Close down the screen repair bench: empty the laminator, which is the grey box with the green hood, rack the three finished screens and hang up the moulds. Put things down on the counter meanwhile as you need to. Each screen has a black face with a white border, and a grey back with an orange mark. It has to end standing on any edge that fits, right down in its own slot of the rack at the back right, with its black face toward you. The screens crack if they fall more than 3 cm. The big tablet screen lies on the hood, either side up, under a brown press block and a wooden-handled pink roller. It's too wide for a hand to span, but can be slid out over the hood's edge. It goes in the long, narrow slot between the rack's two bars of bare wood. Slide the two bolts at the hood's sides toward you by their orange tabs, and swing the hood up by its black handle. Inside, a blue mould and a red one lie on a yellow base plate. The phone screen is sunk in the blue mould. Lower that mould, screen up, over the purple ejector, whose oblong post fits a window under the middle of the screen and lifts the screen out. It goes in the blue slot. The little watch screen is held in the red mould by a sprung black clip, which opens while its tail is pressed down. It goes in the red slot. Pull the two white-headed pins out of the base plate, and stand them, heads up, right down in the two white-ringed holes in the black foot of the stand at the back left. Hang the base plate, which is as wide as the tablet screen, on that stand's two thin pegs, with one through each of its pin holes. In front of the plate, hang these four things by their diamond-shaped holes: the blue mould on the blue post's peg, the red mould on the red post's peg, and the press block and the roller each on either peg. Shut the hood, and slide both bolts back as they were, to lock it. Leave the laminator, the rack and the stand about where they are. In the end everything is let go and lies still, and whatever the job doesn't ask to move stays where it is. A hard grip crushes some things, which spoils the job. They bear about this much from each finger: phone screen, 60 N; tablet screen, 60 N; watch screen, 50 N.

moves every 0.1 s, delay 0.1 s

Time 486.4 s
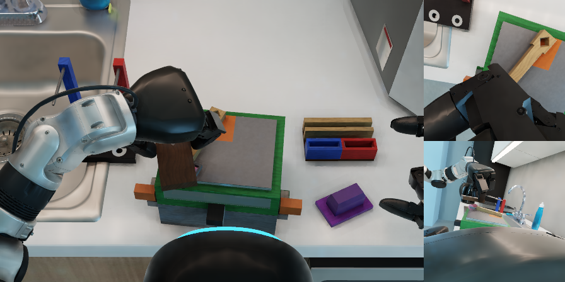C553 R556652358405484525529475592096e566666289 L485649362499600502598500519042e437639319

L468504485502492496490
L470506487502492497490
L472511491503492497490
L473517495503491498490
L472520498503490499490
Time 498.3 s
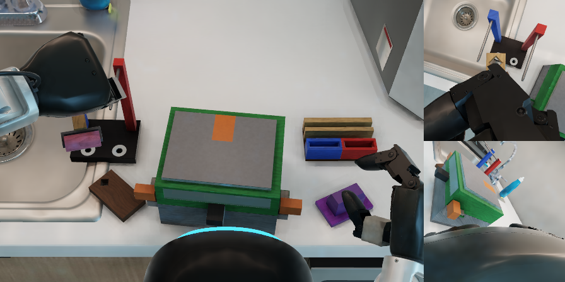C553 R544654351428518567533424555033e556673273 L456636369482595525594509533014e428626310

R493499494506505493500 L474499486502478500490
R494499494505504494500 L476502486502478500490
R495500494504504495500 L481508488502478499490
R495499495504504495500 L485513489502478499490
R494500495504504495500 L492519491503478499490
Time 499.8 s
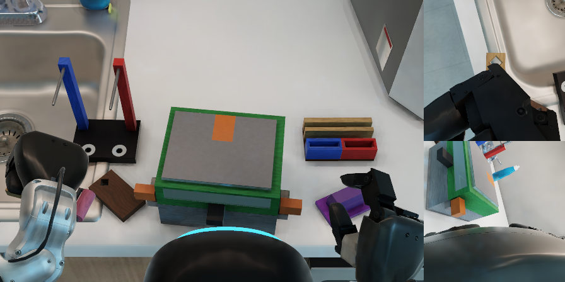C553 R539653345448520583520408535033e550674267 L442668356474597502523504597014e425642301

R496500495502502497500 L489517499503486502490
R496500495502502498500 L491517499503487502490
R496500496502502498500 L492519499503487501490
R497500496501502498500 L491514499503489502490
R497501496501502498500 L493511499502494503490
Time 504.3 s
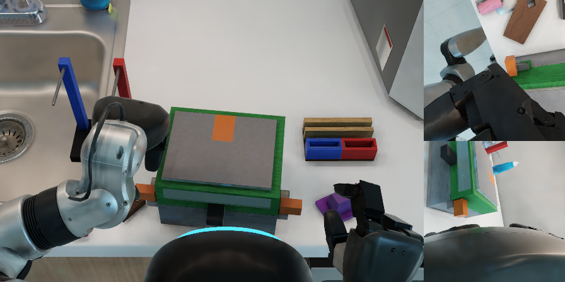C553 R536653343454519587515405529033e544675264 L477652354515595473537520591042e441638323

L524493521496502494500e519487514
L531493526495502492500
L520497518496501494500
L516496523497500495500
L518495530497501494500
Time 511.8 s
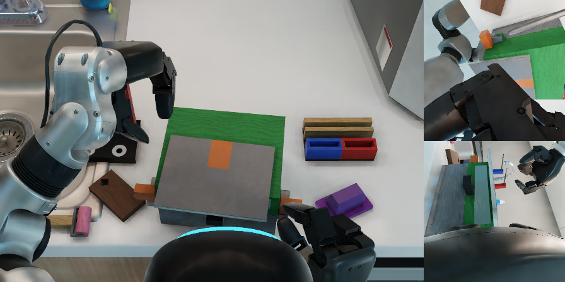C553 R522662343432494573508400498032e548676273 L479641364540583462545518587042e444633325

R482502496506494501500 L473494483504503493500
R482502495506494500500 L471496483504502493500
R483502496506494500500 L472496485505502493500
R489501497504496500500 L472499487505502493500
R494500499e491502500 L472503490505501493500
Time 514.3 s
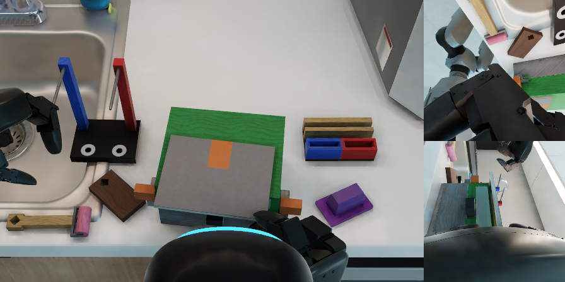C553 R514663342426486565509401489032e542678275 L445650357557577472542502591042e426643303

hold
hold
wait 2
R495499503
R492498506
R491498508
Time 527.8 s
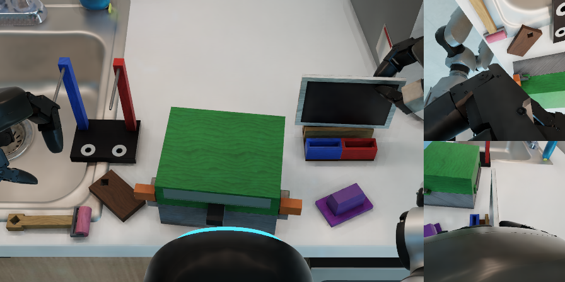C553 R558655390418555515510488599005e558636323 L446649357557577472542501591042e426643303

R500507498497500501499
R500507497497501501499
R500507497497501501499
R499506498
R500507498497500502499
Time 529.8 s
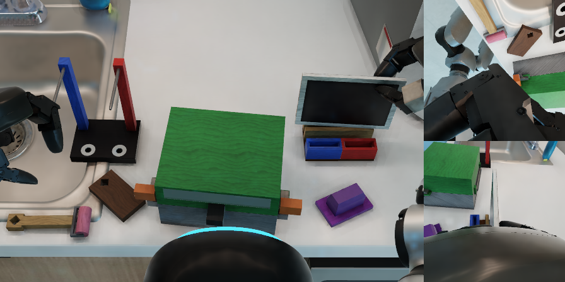C553 R558655391417554515510488599005e558635323 L446649357557577472542501591042e426643303

R500506498
R500507498497501501499
R500507498
R500506498
R500506497
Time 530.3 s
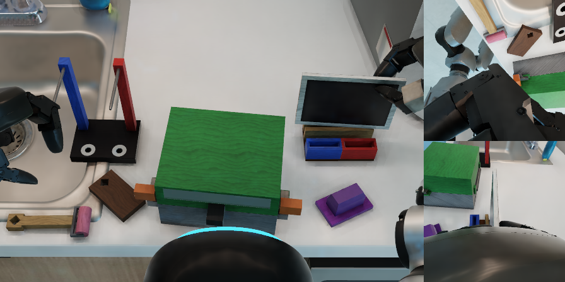C553 R558655391417554515510488599005e558635323 L446649357557577472542501591042e426643303

R500507497
R500506498
R500506498497500501499
R500507498497500501499
R500506497
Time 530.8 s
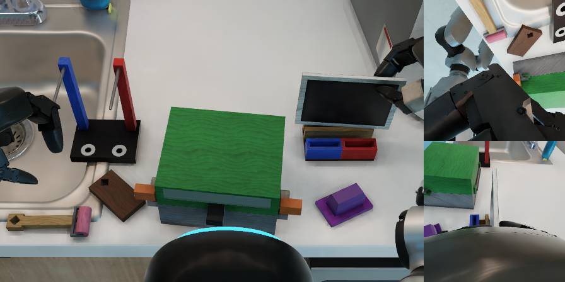C553 R558655391418555515510488599005e558636323 L446649357557577472542501591042e426643303

R500506497
R500500499499500500499
R501494500500499500499
R500494498503496500499
R500494497507493500499
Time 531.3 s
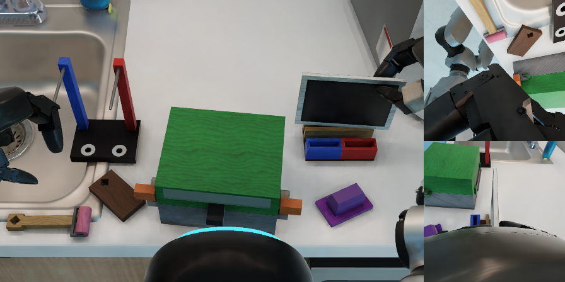C553 R558655390418555514510489599005e558636323 L446649357557577472542501591043e426643303

R500494497506494500499
R500495499504497501499
R500495500
R500494500
R500495500
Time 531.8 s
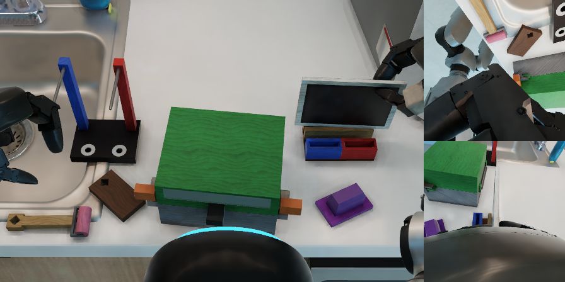C553 R558655389418556511504485599005e560637322 L446649357557577472542501591043e426643303

R501495501
R500495501
R501495501
R500495501
R500496501
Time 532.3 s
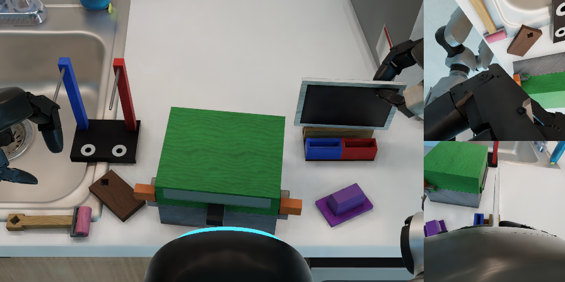C553 R558655389417555511503485599005e560637322 L446649357557577472542501591043e426643303

R500496501
R500497501
R501499501
hold
hold
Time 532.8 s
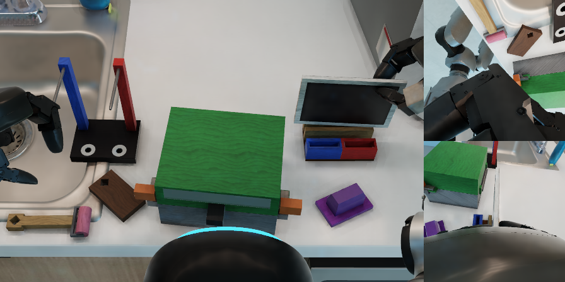C553 R558655389417555511503484599005e560637322 L446649357557577472542501591043e426643303

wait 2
R498498500500499498499
R497496500500498495499
R495495500500498493499
R495496499500497491499
R496496499501498491499
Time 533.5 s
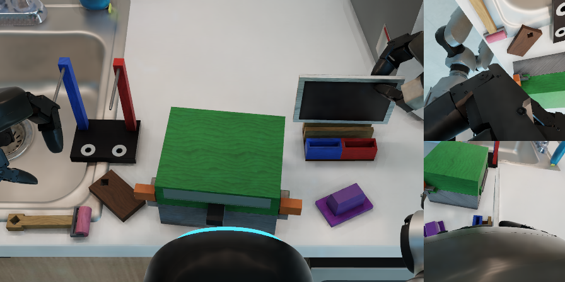C553 R557653389419557510501483599005e560636322 L446649357557577472542501591043e426643303

R497498499500498491499
R498500499500499493499
R500502499499499496499
hold
R501503499
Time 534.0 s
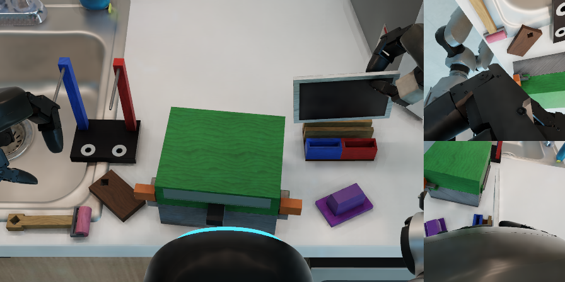C553 R555651389423564509497482598005e560637322 L446649357557577472542501591043e426643303

R501502500
R501502500
R501502500
hold
hold
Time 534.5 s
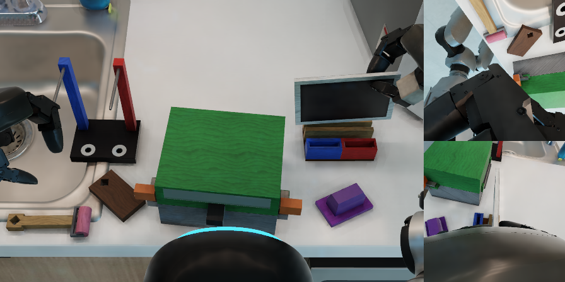C553 R556651389424564508496483598005e560636322 L446649357557577472542501591043e426643303

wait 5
R500501501
hold
R500502501
R501503501
R500506502
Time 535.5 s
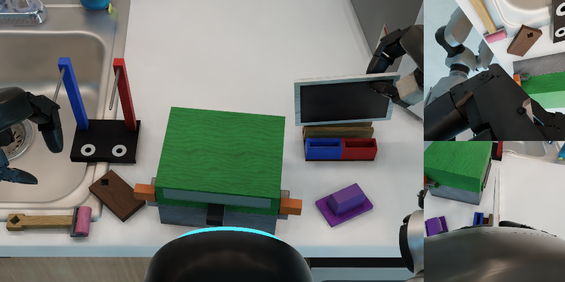C553 R556652390424565508496483599005e559636322 L446649357557577472543501591043e426643303

R501508501
R500508501
R501508501
R501511500
R501510500
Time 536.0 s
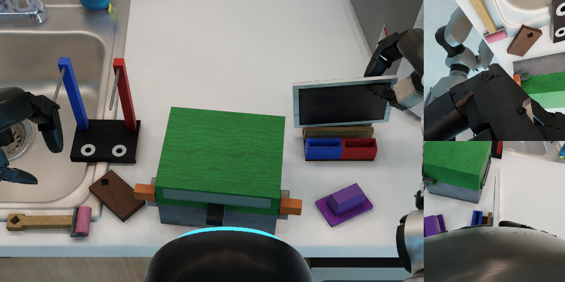C553 R555655390424565508496483598005e559637323 L446649357557577472543501591043e426643303

R501509500
R500505500
R501504500
R501503500
R501502500
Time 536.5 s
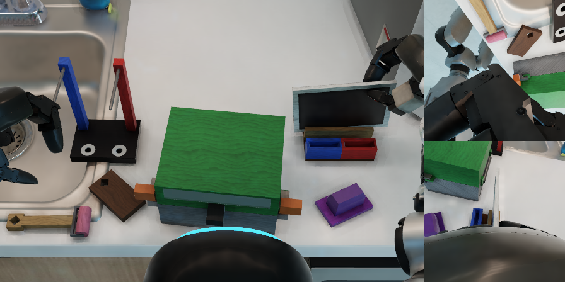C553 R556657390424565508496483598005e558637322 L446649357557577472543501591043e426643303

hold
hold
hold
R501504500501500500499
R501507499
R501506499
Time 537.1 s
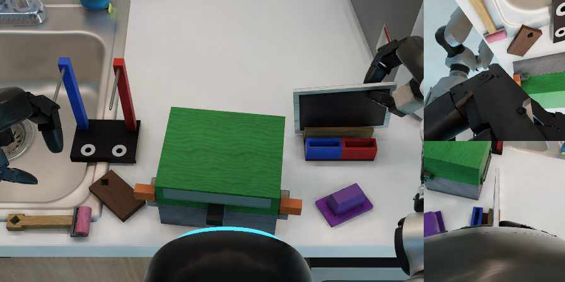C553 R556658390424565509496483598005e558638322 L446649357557577472543501591043e426643303

R502505500501500499499
R504507500
R506508500499501498499
R506508499499501497499
R506509499499501496499
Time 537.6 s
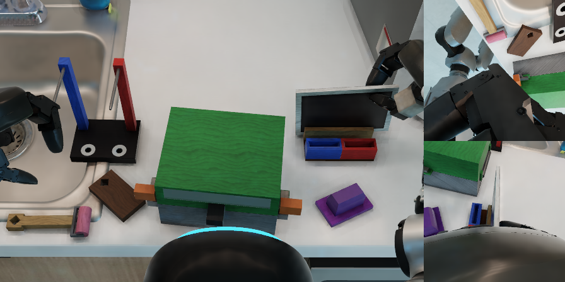C553 R557659390425565510496481598005e559638322 L446649357557577472543501591043e426643303

R506508499
R505507499
R504506499
R502505499
R501504499
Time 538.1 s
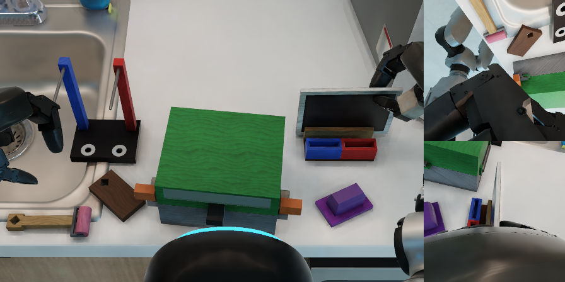C553 R558660391427567511496481598005e558637323 L446649357557577472542501591043e426643303

R501504499
R501504499
R500503499
R500503498
R499502499
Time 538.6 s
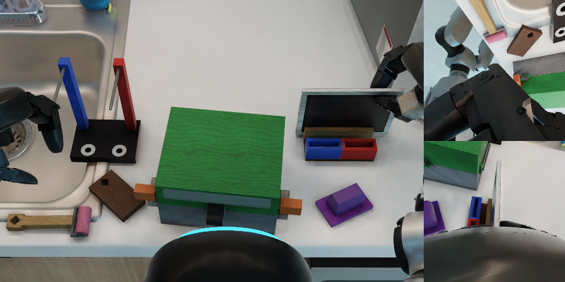C553 R559661391427568511497481598005e558637323 L446649357557577472542501591043e426643303

hold
hold
hold
hold
R500501499499499501526 L511508494499497497491
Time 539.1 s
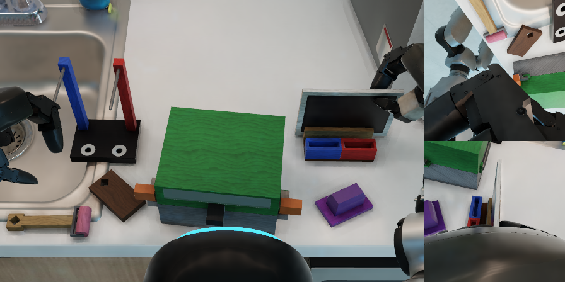C553 R559661390427568510497481598005e558638323 L446649357557577472542501591043e426643303

R500501499500499501526 L521517489498495495491
R500501500500500500518 L529521485497493494500
R501496502502501500513 L529523494498492493500
R502495502502501500509 L526527502499490492500
R501496501501500500507 L523532507498488492500
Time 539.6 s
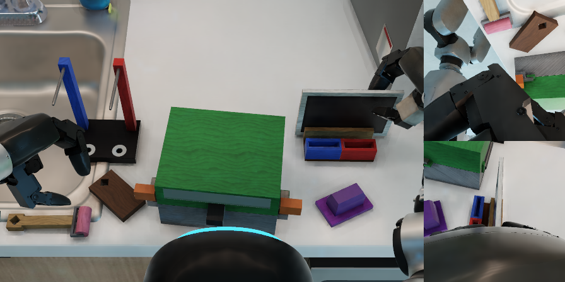C553 R558662390427568509496483599019e558638323 L456658353566570474535502594038e427649300

R504490500501500500505 L527522511498489493500
R509486499501500500505 L532511516499491494500
R511485497500500500505 L535505518499492494500
R512482496 L521505510499494497500
R514480495 L508505503499497500500
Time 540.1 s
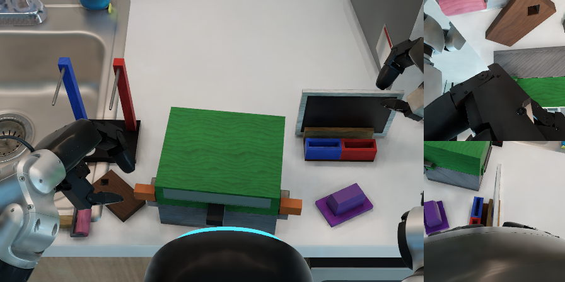C553 R561657390427568510496481598021e559636322 L469664358577561482522500597038e433656305

R500485486497499506513 L501503500
R484494476495498512513
R475494476497496514511
R470490477500497513508
R475500473499499511506
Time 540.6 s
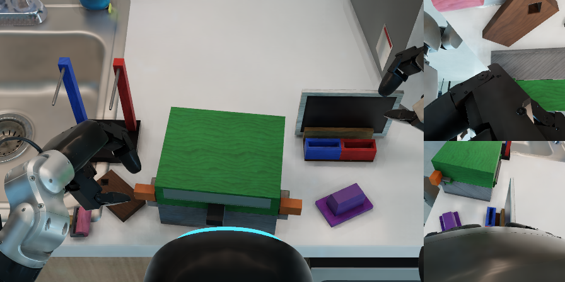C553 R559654382421561505495486599028e565642316 L470665359577561483521501598038e434656306

R476504470498500510505
R476505469498501509505
R477506469498502508505
R478508470497502507505
R479507470497502507500
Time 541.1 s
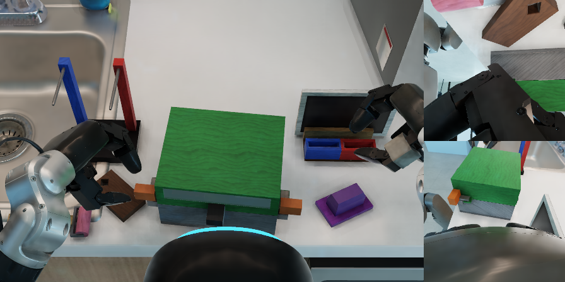C553 R548659370414552502497491600030e568653307 L470665359577561483521501598038e434657306

R479508470496503506500
R481509471496503506500
R489505480498503504500
R491505484498502503500
R492505487498503502500
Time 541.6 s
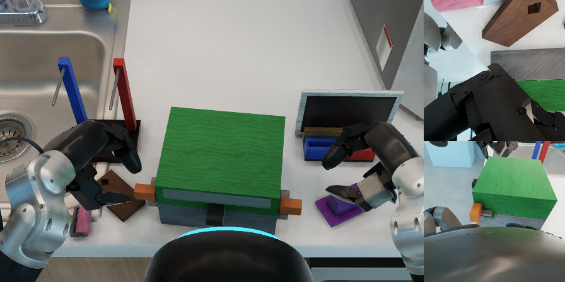C553 R538662358411545501499495600030e567660301 L470665359577561483521501598038e434657306

R491507487498503502500
R493507489498503501500
R496507491498502501500
R498506493498502501500
R498506493498502501500
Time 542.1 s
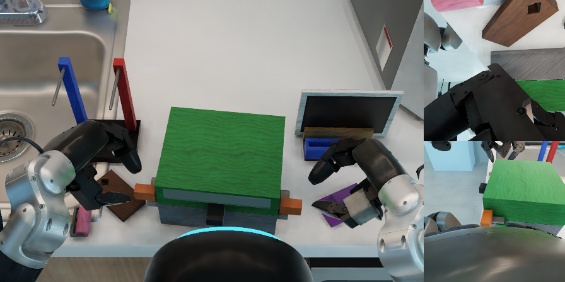C553 R533664354410543501500497600030e566662300 L470665359577561483521501598038e434657306

R498505493498503500500
R498506494498503500500
R498506494498503501500
R500505496
R502504498
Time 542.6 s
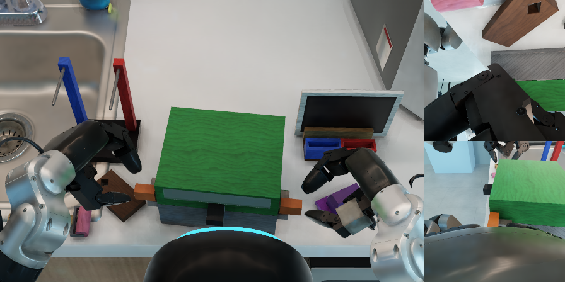C553 R531665351409542501500499600030e565664299 L470665359577561483521501598038e434657306

R503503500
R503503500
R503503500
R503503500
R503502500
R502501500
hold
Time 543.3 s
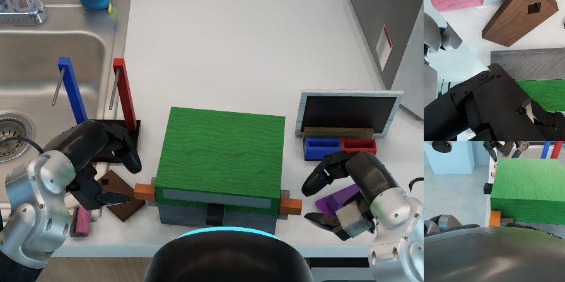C553 R531666351409542502502500600030e564664298 L470665359577561483521501598038e434657306

hold
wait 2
R496502500 L503503499
R493504500 L505505499
R491505500 L506507499
R491504499 L505508498
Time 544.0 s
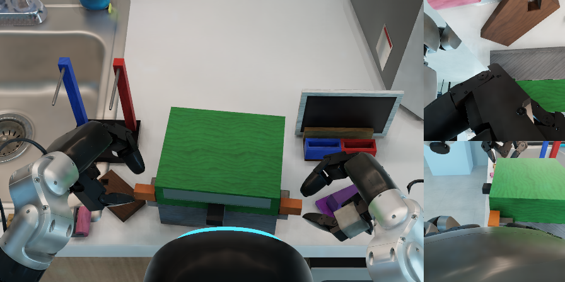C553 R530667351409541503503500600030e564665298 L472666359577561483521500598038e434657306

R491504499 L505508498
R491503500501498499500 L505507498499499501500
R493502500 L503505498
R495501500 L502504499
R495501500 L502503499
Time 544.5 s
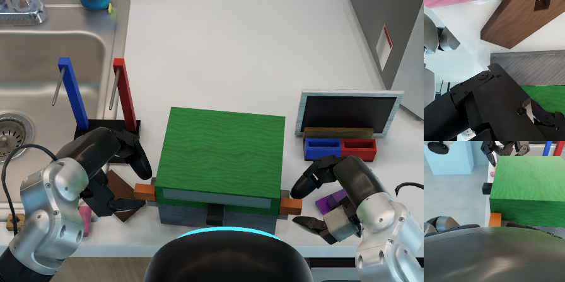C553 R528668351409541502502500600030e562666299 L474668358577562483520501598038e435658306

R496501500500499499474 L501503499500500500470
R497500500500500499474 L501502499500500500470
R498500501500500499483 L500502499499500500480
R499500500501500500494 L500501500500500500494
hold
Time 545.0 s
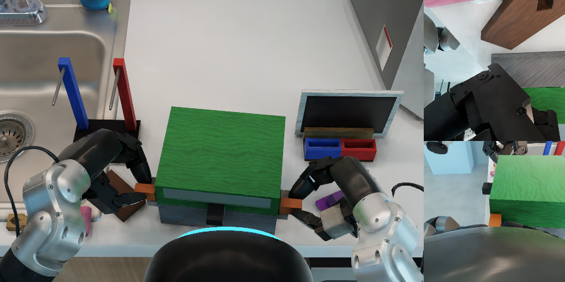C553 R527669351409542502502500600014e562666299 L474668358577562483520502598015e436659306

hold
hold
hold
hold
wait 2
R499499496 L499501496
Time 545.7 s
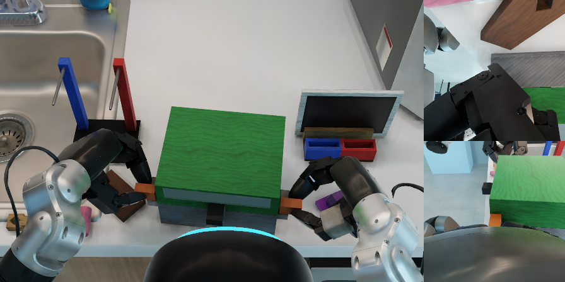C553 R527669351409542503503499600014e562666299 L474668358577562483520501598015e435659306

R498500493 L499501493
R498500491 L499501491
R498500491 L499501490
R498500491 L499501489
R498500490 L499501489
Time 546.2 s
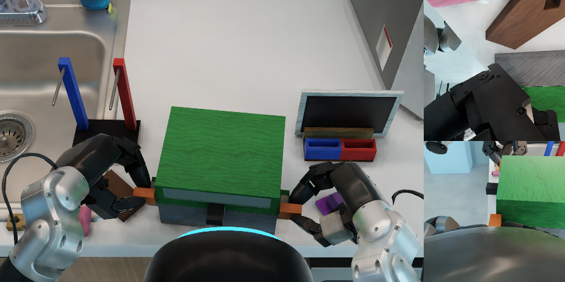C553 R526669348409542503503499600014e562667297 L474668356577562485520500598015e435660304

R498500492 L499501492
R499499495 L500500495
R499500498 L500501496
R499500498499498500522 L500501496498500500521
R499500498499498500522 L500501497498500500521
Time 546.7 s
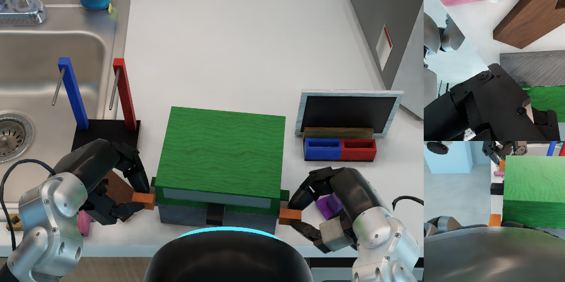C553 R526669347409542503503499600014e562667296 L474668354577562485520500598015e434660303

R499500498499499500514 L500501497498501500514
R500500499499500500510 L499501499499500501510
R501500500499500500508 L499500499499500500508
R500500500499500500506 L500500500499500500506
R500500500500500500506 L500499500500500500505
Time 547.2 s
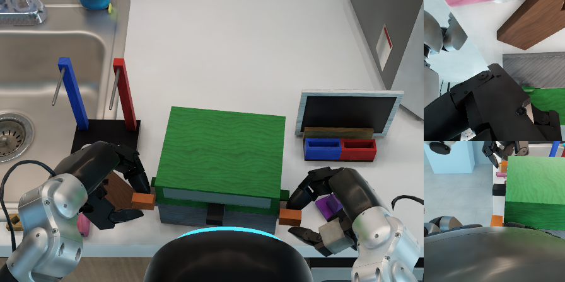C553 R526668346409542502501499600025e562667296 L474669353577562483520502598025e434660303

R501501500500501500505 L499499500500500500505
R501501500500500500505 L500499500500500500505
hold
hold
hold
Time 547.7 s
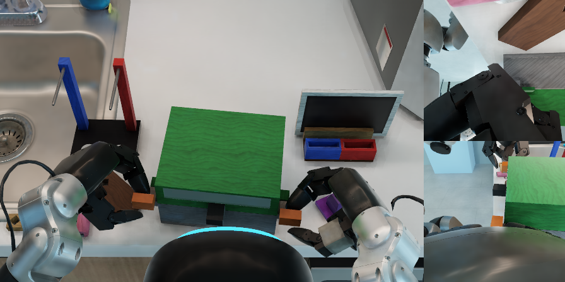C553 R526668346409542501501499600026e563666296 L474669353577561483520502598026e434659303

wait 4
R510495500 L491493502
R520491500 L483486503
R526485499501495495500 L489482500505504505515
R525482499502490491500 L500481495509509509515
R524480498503487488500 L508480493513512512513
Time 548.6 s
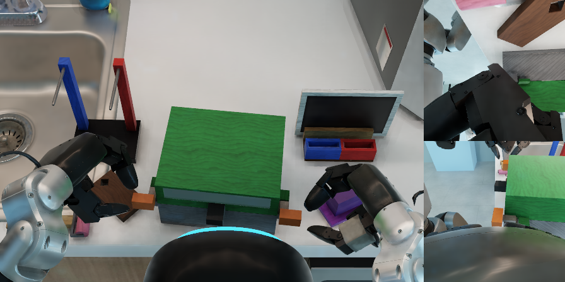C553 R533665345411546499498499600026e567663295 L470664353575564483522500597030e432656303

R523479498504486488500 L509481494515512514510
R518483499503489491500 L510484497515511513507
R513487500503492495500 L511487498515511513506
R509490500502494497500 L512491499515511513505
R510491500502496496500 L512493499515511514505
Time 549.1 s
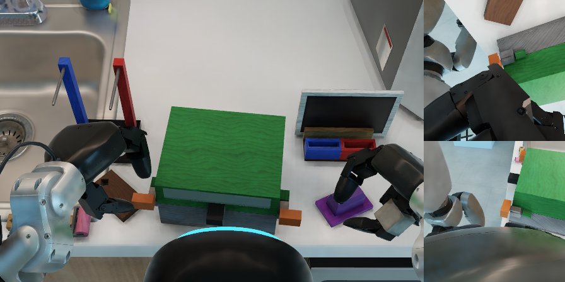C553 R541659344420558486481498598026e574655294 L474656352559580487541484590037e430652305

R510492500502496496500 L512496499514512514505
R509492500502496496500 L512497499514512514505
R510491501502496496500 L512499499514512513500
R510492500502496495500 L512499499514512513500
R510491501502496496500 L512501499515513512500
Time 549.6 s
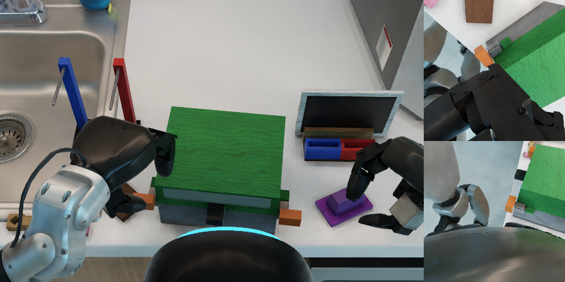C553 R545656344425564481474498596026e576652293 L480654351541591497561475576038e430649307

R510490501502496496500 L512501499515513512500
R510490501502496496500 L512502499515513512500
R510490500502496496500 L512503498514513513500
R510491500502496496500 L512504498515513513500
R510490501502496496500 L511505498515513512500
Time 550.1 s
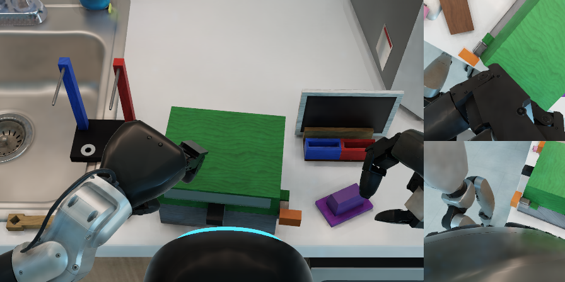C553 R549653343431569476467500594026e578649292 L486654350525596512579472555038e430648308

R510490501503495496500 L511506498515513512500e502506499
R510490501503495496500 L511506497515513512500e502506499
R510490500502496496500 L510508497515512511500
R510490500502496496500 L509509497515512511500
R507492501502498498500 L509511496515513511500
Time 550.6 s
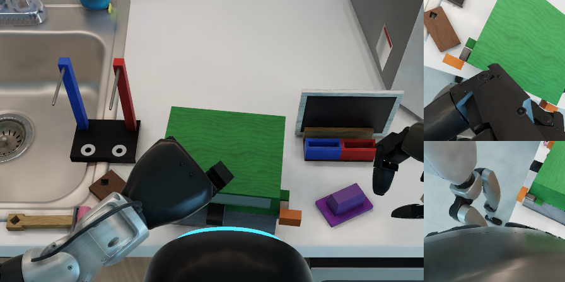C553 R553651343439574472459501591026e579646292 L491655348514594531592476531038e430649308

R504495501 L509511495515513512500
R502496501 L509513496515512512500
R501496501 L509514496514512511500
R501497501 L508515497513512511500
R501497501 L508514498512510509500
